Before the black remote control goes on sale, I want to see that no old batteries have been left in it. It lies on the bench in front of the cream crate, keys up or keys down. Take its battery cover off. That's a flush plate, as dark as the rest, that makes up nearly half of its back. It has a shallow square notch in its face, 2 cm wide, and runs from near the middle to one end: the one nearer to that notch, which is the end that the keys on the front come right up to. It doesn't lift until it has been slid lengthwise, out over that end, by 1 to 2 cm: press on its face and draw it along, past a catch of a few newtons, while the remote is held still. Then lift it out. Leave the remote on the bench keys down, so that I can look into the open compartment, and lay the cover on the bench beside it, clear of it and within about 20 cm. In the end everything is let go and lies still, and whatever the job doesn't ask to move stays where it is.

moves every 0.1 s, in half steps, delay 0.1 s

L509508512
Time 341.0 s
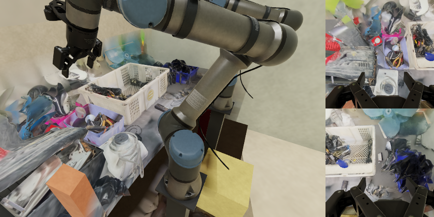C534 R526557550460588523549500587088 L431554380458588523548501588087

L515516522
L534536547499502498500
L545550564
L565568591499506498478
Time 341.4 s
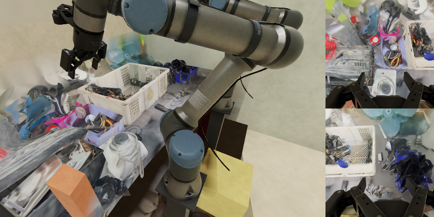C534 R526557550460588523549500587088 L435558386458588523549500587087

L572576604499506498478
L579582612499506498478
L579582610497504499494
L579584610497504499500
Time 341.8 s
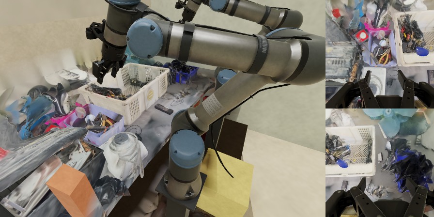C534 R526557550460588523549500587088 L448571404460588524552500586065

L577584612499506498500
L577586612499506498500
L579586612499506498500
L579586612497504497500
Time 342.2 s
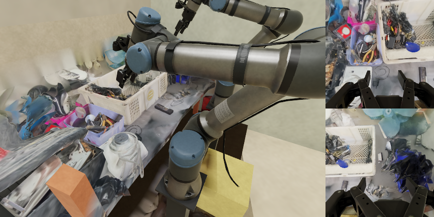C534 R526557550460588523549500587088 L462586424461589525554500584065

L579584612499504496500
L579586612499504496500
L579586612499506498500
L579586612497506499500
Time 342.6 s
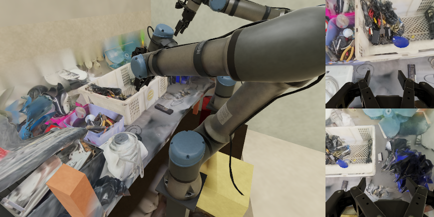C534 R526557550460588523549500587088 L476601445464590525557500582065

L579584612497506499500
L576582608
L573584605499504498500
L560590587
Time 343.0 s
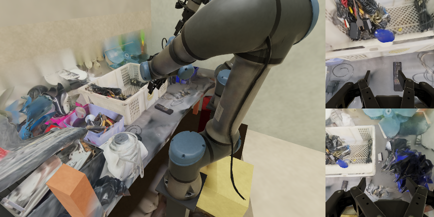C534 R526557550460588523549500587088 L490617464465590525559501580065

L548594572499504498500
L528592543
L517584528
L505562509
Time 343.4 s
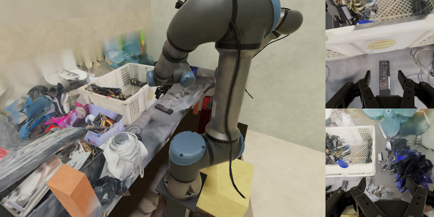C534 R526557550460588523549500587088 L498633476467591525561500579065

L503546501
L501522497
L501512497
hold
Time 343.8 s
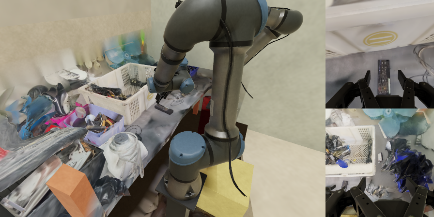C534 R526557550460588523549500587088 L499640477467591525561500579065

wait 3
L504506499
L509512495
L514526493
L514536493
L509544495
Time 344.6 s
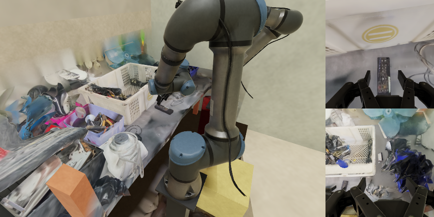C534 R526557550460588523549500587088 L500643476467591525561500579065

L504546499
L499538503
L494532507
L493518505
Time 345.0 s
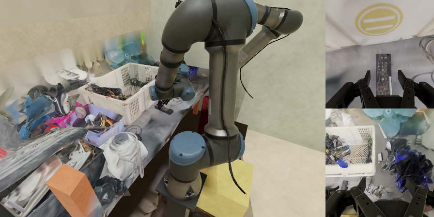C534 R526557550460588523549500587088 L501651476467591525561500579065

L492512503
L497502503502502499460
L499502503500502500460
L500500500500500500460
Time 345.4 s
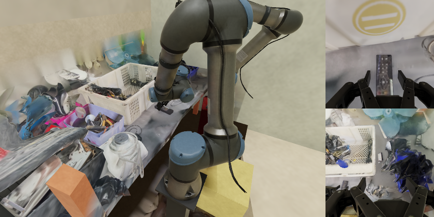C534 R526557550460588523549500587088 L500653476467591526561500579058

L500500500500500500460
L502488499500500500462
L504480499500500500462
R497500492501496502500 L509454495500500500462
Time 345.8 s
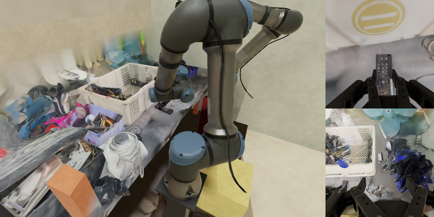C534 R526557550460588523549500587088 L501652476467591525561500579038

R495500487501492504500 L511436496
R488500462502478510482 L514412493503494490490
R483500442504468516482 L512404491503488480490
R473500410507450525483 L504398492505478460490
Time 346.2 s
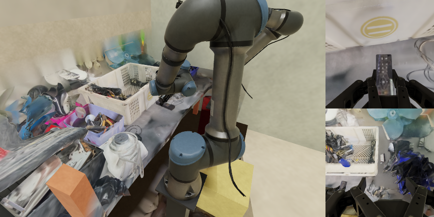C534 R524557546455587520542501591080 L503641474469592525560498580038

R467500393508442529500 L497402492504472447490
R464502379508434533500 L489404493505462432490
R466500378508434533500 L485404495507458425490
R466502378508432533500 L482404496507456421490
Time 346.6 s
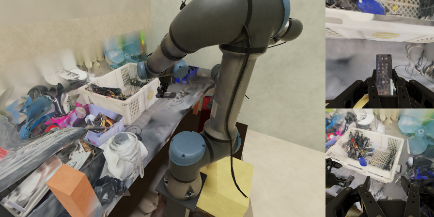C534 R519557526435576504507501600070 L503624472498597524540479589038

R465500376508432533500 L482406496509456420490
R465502376508432533500 L475408501507456421490
R468500378508434533500 L465410504506456419490
R462508390508444527500 L451414512506456419490
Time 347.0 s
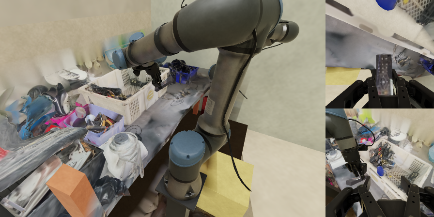C534 R512557504424561477465493593070 L499608472538586533499465593038

R457516401506452523500 L442420515506456419490
R448530421505470513500 L437428519507458425490
R442536436503480509500 L437434521506462430490
R443540455501492504500 L450450516505470445490
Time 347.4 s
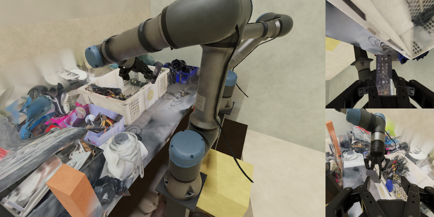C534 R504560487425552458443483580070 L489594474564559550458472586038

R446538464 L460462513504478458490
R462528478 L481480505501488478490
R473520484 L489488504500494489490
R489510493 L498496501
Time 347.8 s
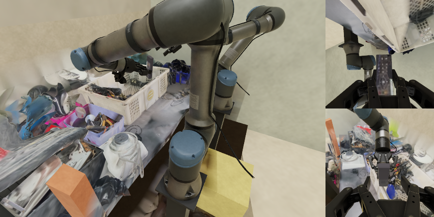C534 R496566481426551456441482579070 L483588476569542559442483579038

R494506496 L498496501
hold
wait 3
R495506498
R490510495499502498500
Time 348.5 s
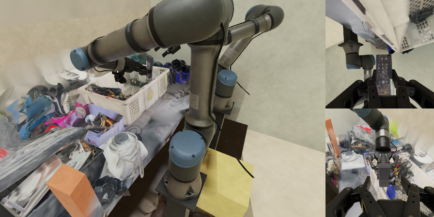C534 R494566481426551456441482579070 L483588477569541560441483579038

R477522489
R467528485497502499500
R461534480
R460534478497502499500
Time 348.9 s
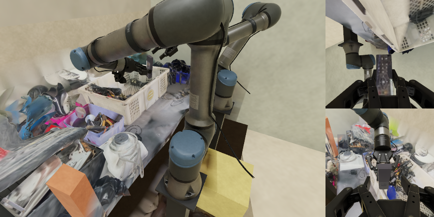C534 R490570479426551457442483580070 L483588477569541560441483579038

R468526482
R476520486
R486510492
R492504495
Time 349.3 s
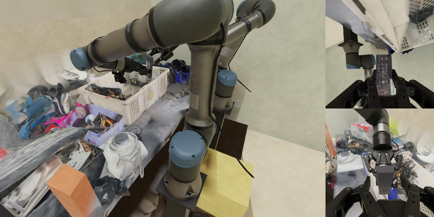C534 R485575476426551457442484580070 L483588477569541560441483579038

R496500499500500500460
R497498499500500500460
R499498498500500500460
R500498500500500500460
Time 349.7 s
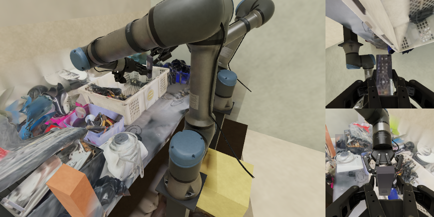C534 R484575475426551457442484580046 L483588477569541560441483579038

R500498500500500500462
R500498500500500500463
R500500500500500500463
hold
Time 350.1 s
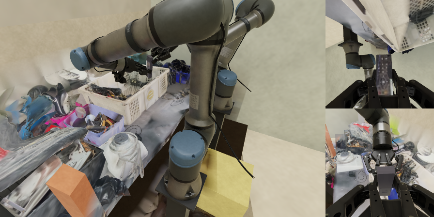C534 R484575475426552457442484580038 L483588477569541560441483579038

L500500500501500502525
L500500500501500502525
L497500499500500500525
L498498494500500500520
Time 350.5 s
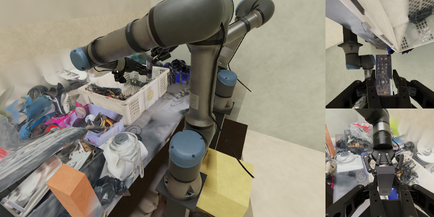C534 R484575475426552457442484580038 L482588477568542560441482579049

L483490483500500500507
L469480473
R503508501493510494490 L453472460498500501500
R506518500487520488490 L451472454497498503500
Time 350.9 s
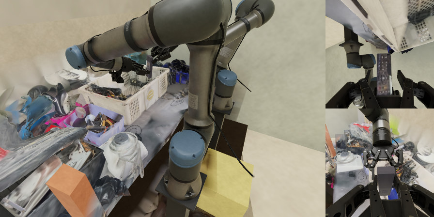C534 R484575475426551457443485581038 L479586473569541560441483579063

R513536500477538477490 L463484458491496505500
R517548500469548469490 L479496467486492509500
R522558501460560461490 L504512482481488511500
R522562501457566458490 L517524489480486514500
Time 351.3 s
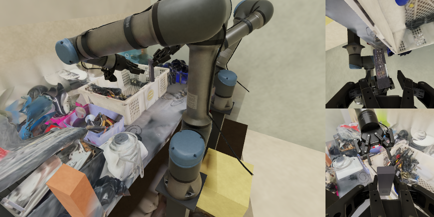C534 R486581475425557467463505593038 L473583466565548559439486578063

R523564500454568457490 L530530495478486515500
R523564500454568457490 L530530495478488515500
R525566499454568457490 L530530495475486513500
R525566499456570456490 L528532496475486513500
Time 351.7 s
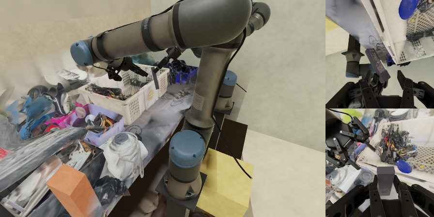C534 R490593475430569480509536593038 L477588465555561557434491574063

R523564500456570456490 L528532496476486515500
R523562500454568457490 L530532495478486515500
R525564497454568457490 L530530495478486515500
R525564499454568457490 L530530495478486515500
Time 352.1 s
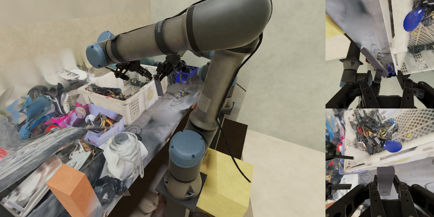C534 R494604475444582486557550565038 L482594464544574551428495569063

R525564497456570456490 L530530495476486515500
R523562500456570456490 L530532495476486515500
R525562497456568456490 L530532495475486513500
R523562498454568457490 L528532494478486515500
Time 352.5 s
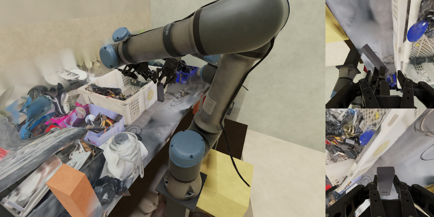C534 R499616475461590482589542519038 L487600463533584542422499563063

R525564497455568459490 L530530493478486515460
R525566497457568458490 L530530493478486515460
R523568498464556464490 L530530495478486515460
R516572498469546469490 L528532496476486515460
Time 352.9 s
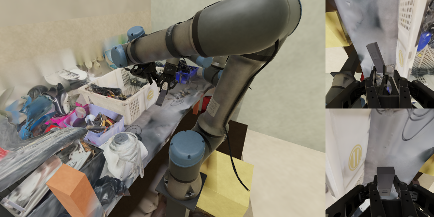C534 R503627474475592470594516471038 L492605462521592532417500556039

R511578500480530482490 L526542495479488512468
R509582501489520487490 L522548496481488511477
R506576500496508495490 L516566498488492507488
R503568501 L512580498491494505500
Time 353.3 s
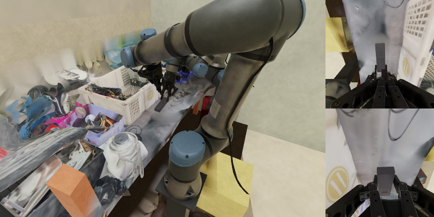C534 R505641474479591463588501453038 L497613462512597521413500549000

R502552499 L506598498
R503542501 L504604499
R502526499 L502594499
R503518501 L502578499
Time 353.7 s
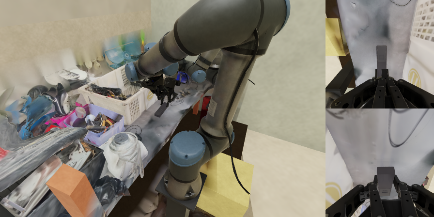C534 R505650474480591463588500452038 L498629461510598519412500548000

R503510501 L502550499
R503508501 L502532499
R503506501 L502514499
R503504501 L502506499
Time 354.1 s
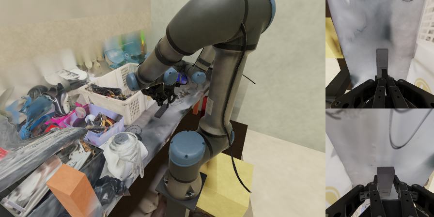C534 R505651474480590463588500452038 L498638461510598519412500548000

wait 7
L501504502
R500502500 L501508502
R500504500 L503518501
R500506500 L504526501
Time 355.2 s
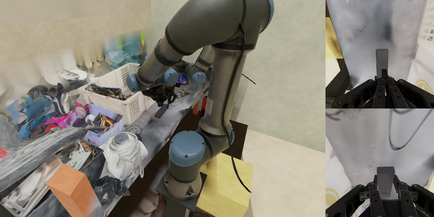C534 R505652474480591463588500452038 L498639462510598519412500548000

R499506498 L505534502
R497508499 L505536502
R497508499 L503534503
R500506500 L503530501
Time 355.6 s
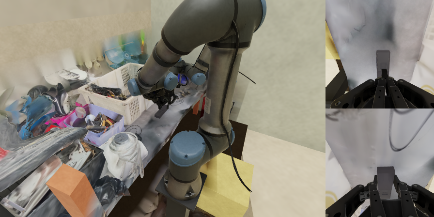C534 R505653474480591463588500452038 L499645462510598519412500548000

L501520502
R500502500 L502514499
L500506500
L500504500
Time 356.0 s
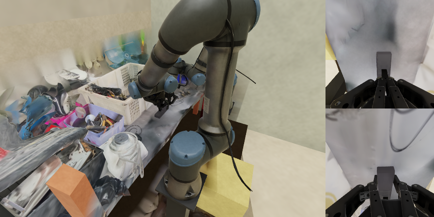C534 R505654474480591463588500452038 L499648462510598519412500548000

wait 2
L500502500
L500502500
L498504501
L498506501
L498508501
L499508498
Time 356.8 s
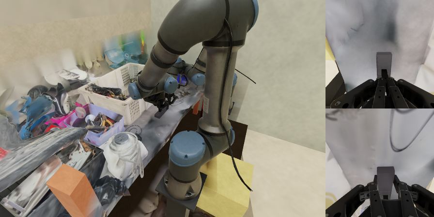C534 R505654474480591463588500452038 L499649462510598519412500548000

L499510498
L499508498
L499508498
L499504496
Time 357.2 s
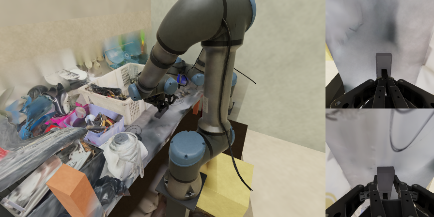C534 R505654474480591463588500452038 L499651462510598519412500548000

L497504492
L497502491
L493502488
L492500484
